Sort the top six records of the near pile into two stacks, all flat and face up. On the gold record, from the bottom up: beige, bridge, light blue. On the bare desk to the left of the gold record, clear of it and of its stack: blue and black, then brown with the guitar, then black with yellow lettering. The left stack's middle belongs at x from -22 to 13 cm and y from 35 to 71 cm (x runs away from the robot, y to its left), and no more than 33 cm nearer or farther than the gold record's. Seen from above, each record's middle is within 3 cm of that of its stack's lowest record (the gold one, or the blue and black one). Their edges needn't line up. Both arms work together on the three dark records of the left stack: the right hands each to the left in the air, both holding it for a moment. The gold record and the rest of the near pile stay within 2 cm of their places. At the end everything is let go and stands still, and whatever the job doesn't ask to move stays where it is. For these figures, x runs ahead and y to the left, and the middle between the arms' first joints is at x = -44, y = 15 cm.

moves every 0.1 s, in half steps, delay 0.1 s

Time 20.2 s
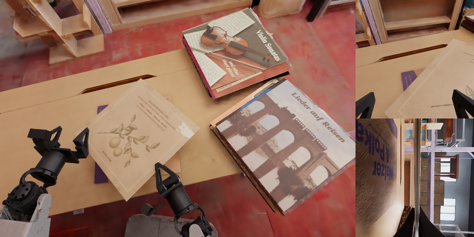C566 R462656281445506583498400505004e514627133 L401640306510536593599501489089e391629148

R481516514500500498497
R499520512498502498497
R501518508
R499514506500500500497
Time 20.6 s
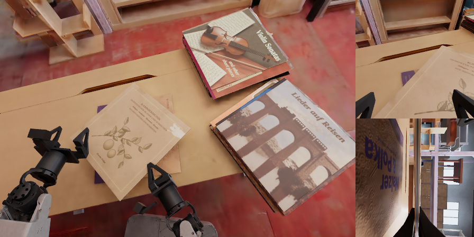C566 R457662282444509582496400508004e513629135 L401640306510536593599501489089e391629148

R499508506
R499502508502500500497
R499500508
R499498506502502500497
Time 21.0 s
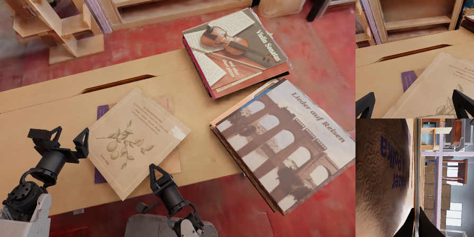C566 R458666282444512582494401511004e513629136 L401640306510536593599501489089e391629148

R499498506
R499498506502502502497
R499498506
R499492506
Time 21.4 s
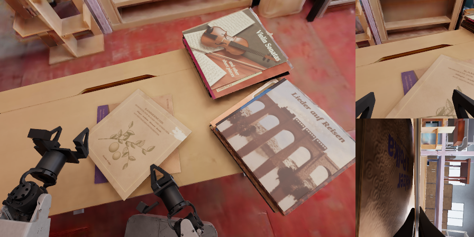C566 R458669282445514582493401512004e512629137 L401640306510536593599501489089e391629148

R499490506
R501490506
R501490506
R498490504
R498490504
R500494502
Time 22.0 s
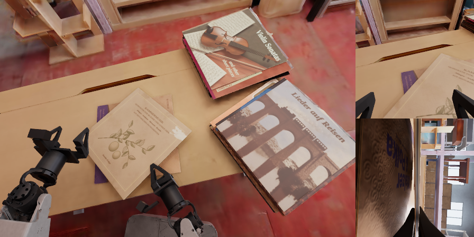C566 R458668283445513582494401511004e512629137 L401640306510536593599501489089e391629148

R500496502
hold
hold
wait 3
R498500502496500496540
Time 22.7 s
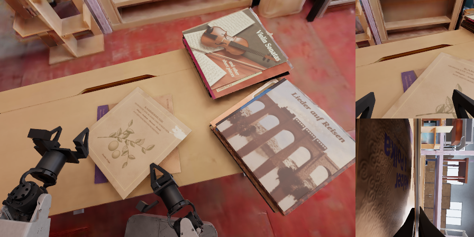C566 R458668283445512582494401510004e512630137 L401640306510536593599501489089e391629148

R498502504491500495540
R496504504487500491540
R496510502485500492540
R496510502483498490540
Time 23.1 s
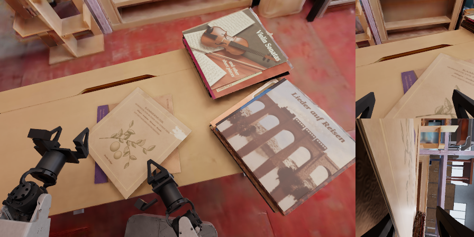C566 R457667284446518582490402515052e511630138 L401640306510536593599501489089e391629148

R494512505481498488531
R495510507481500488514
R493508509481500488500
R493508507481500488500
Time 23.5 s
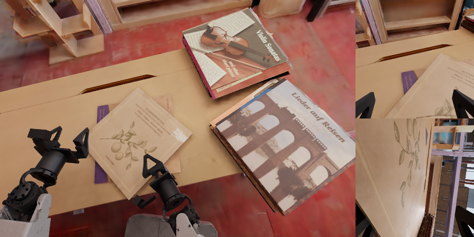C566 R457668286447532579483405527089e509630139 L401640306510536593599501489089e391629148

R493506507481500488500
R500506496481500488500
R506508485483500488500
R517510470487500491500
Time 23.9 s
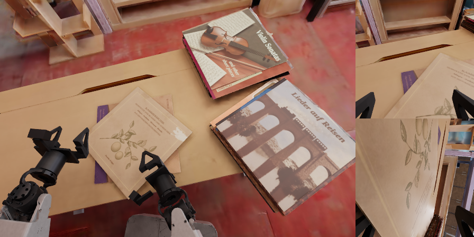C566 R456668287450545575476410537089e507631141 L401640306510536593599501489089e391629148

R524514459489500495500
R524510461496498498500
R525506471500498500500e534488476
R546496475506500503500
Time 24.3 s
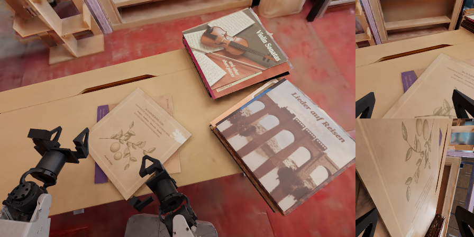C566 R458665283450546574476411539089e508629137 L401640306510536593599501489089e391629148

R563490469509500505500
R551506468
R546524459498498498500
R552522456500500500500
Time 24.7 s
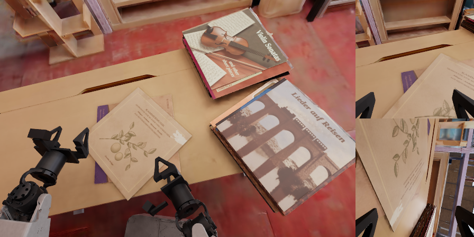C566 R468661280449537578480407531089e516626132 L401640306510536593599501489089e391629148

R567520453500502502500
R579530447
R573528448496500498500e560462461
R567522451498500498500e560462463
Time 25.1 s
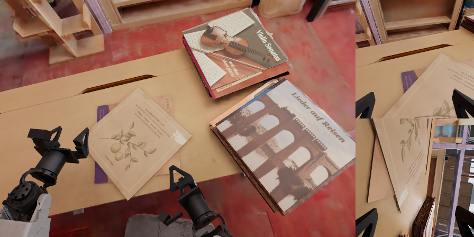C566 R480661274450532580484405528089e523622125 L401640306510536593599501489089e391629148

R546524461
R548526461496500496500
R560522459498500500500
R567522453498500500500
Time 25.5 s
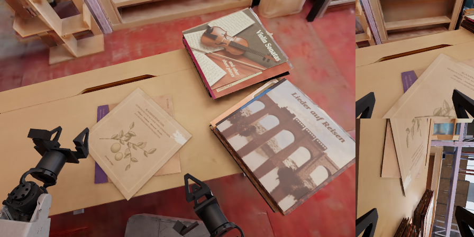C566 R490660269450529581485404525089e530616120 L401640306510536593599501489089e391629148

R552530460494500497500
R548528461494500497500
R554522458498500500500e542464479
R567524451498502500500e548456475
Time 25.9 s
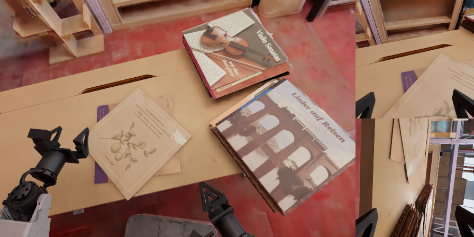C566 R500661263450526582487403523089e536611116 L401640306510536593599501489089e391629148

R554530460493500495500
R550528462494500497500
R554520460498500500500
R567522453498502500500
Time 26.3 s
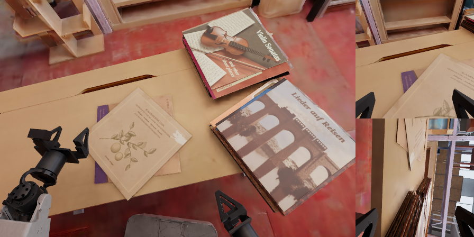C566 R511661258451523584488403520089e542605112 L401640306510536593599501489089e391629148

R554530460494502497500
R550528462494500499500
R556522460496500500500
R570520454498500500500
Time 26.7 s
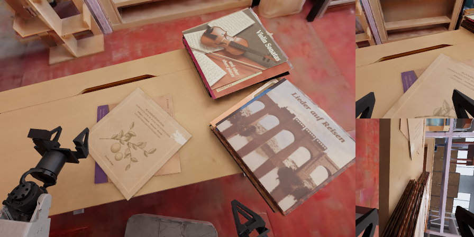C566 R521662252451521585490402518089e545600109 L401640306510536593599501489089e391629148

R554526462494502497500
R548526463494500497500e494488485
R554520460498500500500e488490485
R568520455
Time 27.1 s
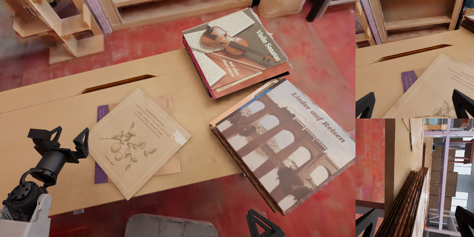C566 R531662247451518585491402516089e547596107 L401640306510536593599501489089e391629148

R552530462494504499500
R546526463494502499500e489494489
R558522462498500500500e485498492
R570520458498502500500
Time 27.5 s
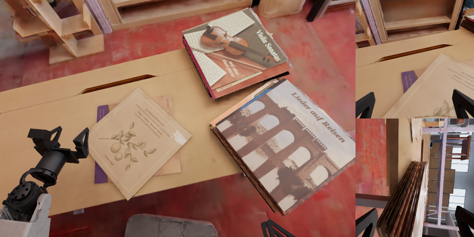C566 R542663241452515586493401514089e546595105 L401640306510536593599501489089e391629148

R551526466494504497500
R550526481494502499500
R563522489498502500500e503514514
R570528495496504498500e502518518
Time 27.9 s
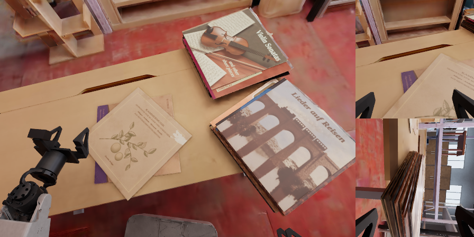C566 R552664236454513588495401512089e546595105 L401640306510536593599501489089e391629148

R568526517496506496500
R560528532496506498500
R557530542496506498500
R565528547496508496500
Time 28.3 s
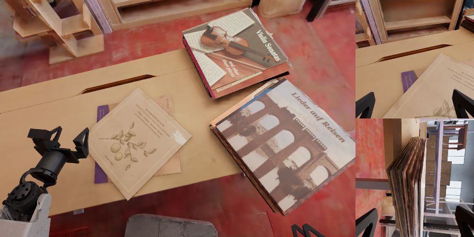C566 R564667240457513590496401512089e547600110 L401640306510536593599501489089e391629148

R564528550496506496500
R562528550496506496500
R544520534496504496500
R534518539496502498500e536504536
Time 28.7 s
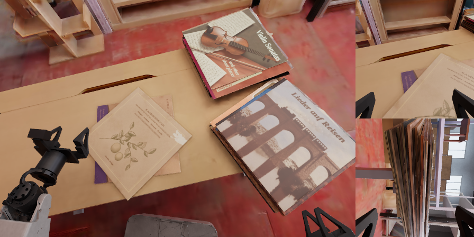C566 R575670250462512592496401511089e551606119 L401640306510536593599501489089e391629148

R535524547494504499500e543504544
R535526541491502495500
R525510550495502494500
R513506549
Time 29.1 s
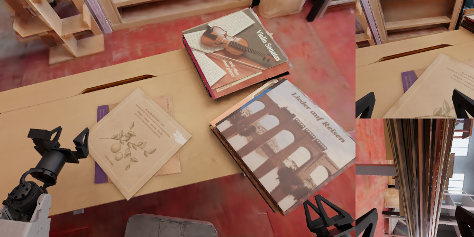C566 R579673258463513592497401513089e556608126 L401640306510536593599501489089e391629148

R507512546e528504533
R502514536e531496529
R507512525494498497500
R512510521494500497500
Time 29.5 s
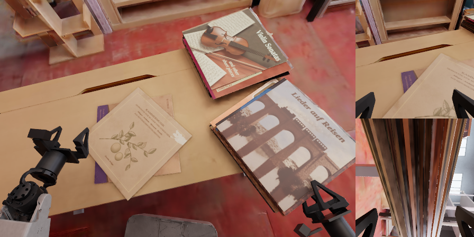C566 R578672267463512592497401512089e559610132 L401640306510536593599501489089e391629148

R510512517
R508512515
R509514509e521490512
R505514508494500499500e523488510
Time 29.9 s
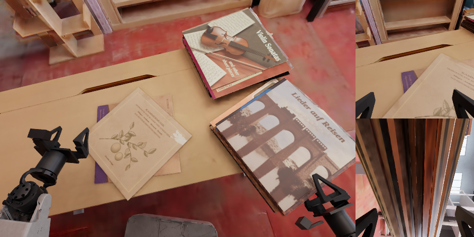C566 R579671271464512592497401512089e560611135 L401640306510536593599501489089e391629148

R509512507494500497500
R511512509496500496500
R511512505496500496500
R510512499494500497500
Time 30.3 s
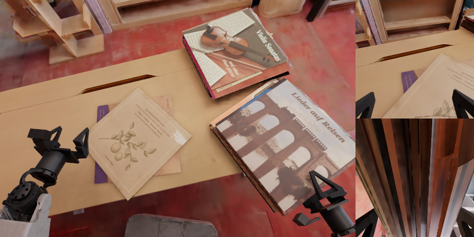C566 R578672274463512592497401512089e562610136 L401640306510536593599501489089e391629148

R508514495494500497500
R505514493494500497500
R507514493494500497500
R507516491494500497500
R505510493
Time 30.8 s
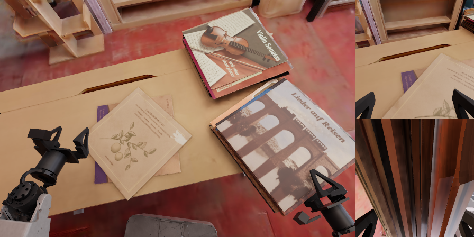C566 R579672274463513592496401513089e563611137 L401640306510536593599501489089e391629148

R504506496
R502506498
hold
hold
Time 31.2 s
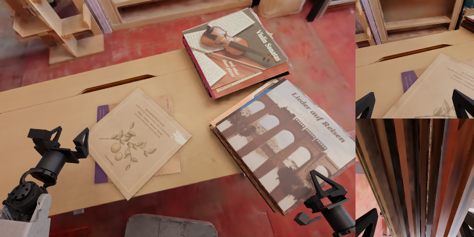C566 R579673274464515592496401514090e563610137 L401640306510536593599501489089e391629148

hold
hold
R498514500
R496528498
R494538499
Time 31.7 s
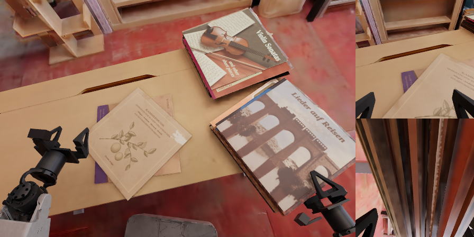C566 R580675273464515592495401515090e563610137 L401640306510536593599501489089e391629148

R494536499
R501530488
R505530473
R505526473494500499500e507490491
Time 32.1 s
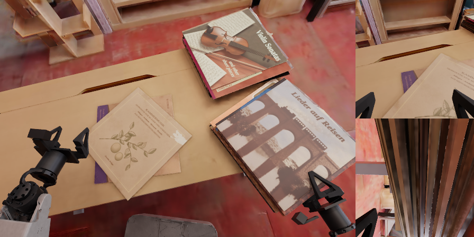C566 R579677274463511592496401510090e563612140 L401640306510536593599501489089e391629148

R504526477494500499500e507490493
R498528482492500499500
R498526484492500497500
R500526484492500497500
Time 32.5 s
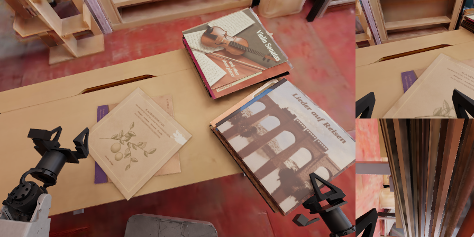C566 R580677273463510593497401510091e564611139 L401640306510536593599501489089e391629148

R500526484492500497500
R499524486492500497500
R499524486492500497500
R502524480492500497500
R505526473494500499500
R505526467494500499500
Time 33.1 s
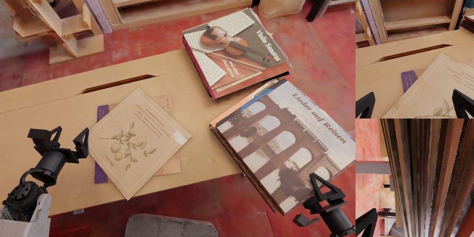C566 R580677272464510593497401510091e564611139 L401640306510536593599501489089e391629148

R505526467492500499500
R504526465492500497500
R504526465492500497500
R502526466492498499500
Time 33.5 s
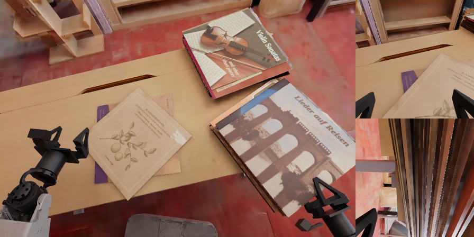C566 R582677269464510593497401510091e564610137 L401640306510536593599501489089e391629148

R503524468492498499500
R505524469494500499500
R505524467494500499500
R503524468492500499500
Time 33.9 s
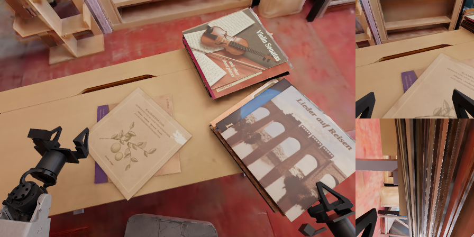C566 R583677266464510593496401510091e565608136 L401640306510536593599501489089e391629148

R503524468492500497500
R502524466492498497500
R502524466494498499500
R503524468492498499500
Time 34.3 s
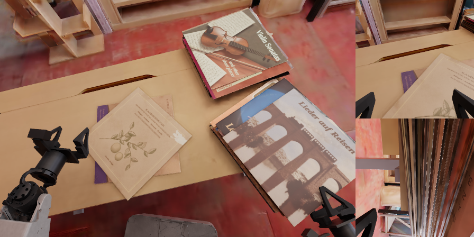C566 R585677263464510593496401510091e565607134 L401640306510536593599501489089e391629148

R503524468492500499500
R503514468492500499500
R501502470494500499500
R499482476494500499500
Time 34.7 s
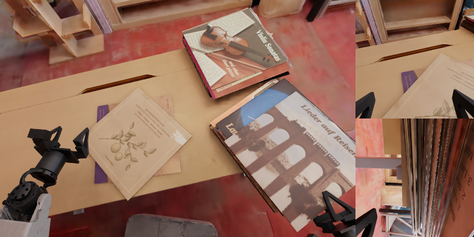C566 R586677259464512593496401511091e565605132 L401640306510536593599501489089e391629148

R497464486
R493454495509498505500
R492452503519498510500
R497452508523500510500
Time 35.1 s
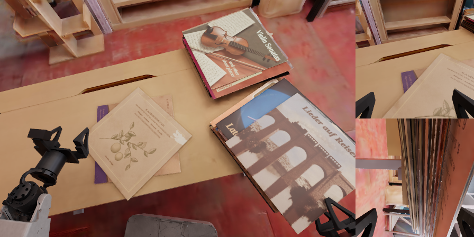C566 R585673255464513592497401512091e566601127 L401640306510536593599501489089e391629148

R497456508523500510500
R499470506517500506500e482516502
R499488506508500503500e484514502
R496492504
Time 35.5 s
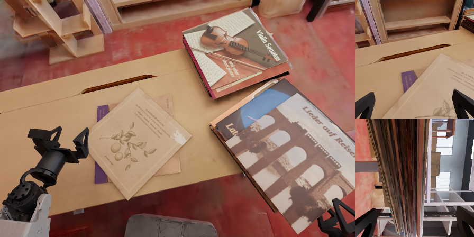C566 R585667256463501593500400501091e565602127 L401640306510536593599501489089e391629148

R498490504
R496490504
R496492504
R496494504
R498496502
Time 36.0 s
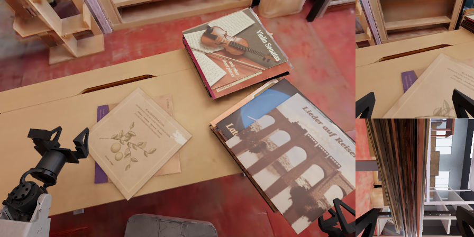C566 R586667256463500593501400500091e564603127 L401640306510536593599501489089e391629148

hold
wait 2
R498498502500500500460
R498500504500500500460
R498500502500500500460
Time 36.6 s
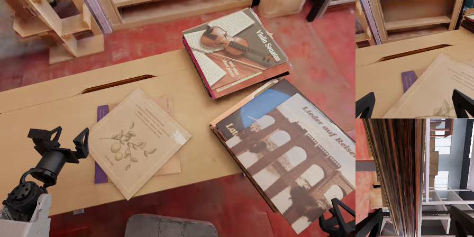C566 R585667256463499593501400500067e564604128 L401640306510536593599501489089e391629148

R502500502500500500460
R502500500500500500460
R502502500498500500475
hold
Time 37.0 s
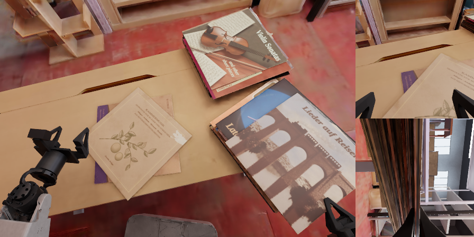C566 R585666256463499593501400499004e564604128 L401640306510536593599501489089e391629148

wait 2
R500490500
R500480500
R486464500
R476448501
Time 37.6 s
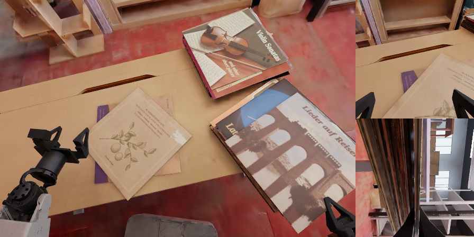C566 R585665257463501593501400501004e563603126 L401640306510536593599501489089e391629148

R452446507e477494470
R439448513506498501497e469504475
R439458513506498503497
R437464513506496503497
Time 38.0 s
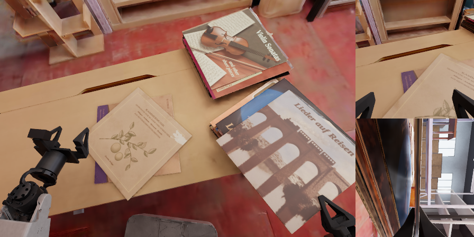C566 R576658258462503592500400504004e561601121 L401640306510536593599501489089e391629148

R435468515506498501497
R429466518506498501497
R451468513506500503497
R451476513506498503497e465520494
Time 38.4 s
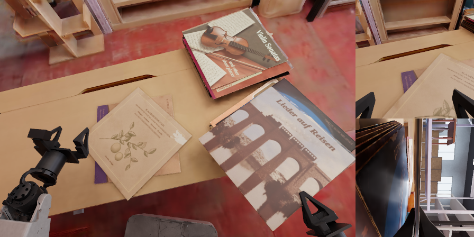C566 R563654260459504591500400504004e557602119 L401640306510536593599501489089e391629148

R445480514e459524496
R426478520506498503497
R449474515509498505497
R454480517506498501497
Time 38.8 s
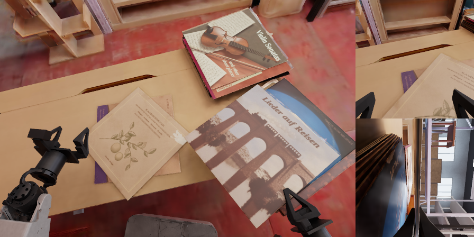C566 R552654262458504590500400504004e551605118 L401640306510536593599501489089e391629148

R450482519e466522502
R428482522506498501497e458528504
R443480516509498505497
R449484515506498503497
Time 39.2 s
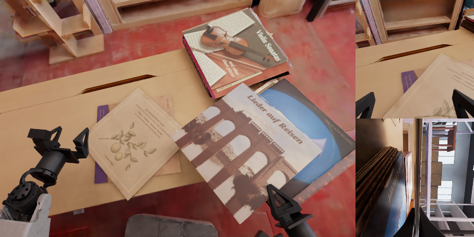C566 R541654265456504590499400504004e546608118 L401640306510536593599501489089e391629148

R448484520
R432480525506498501497
R450476519508498503497
R449482515506498503497
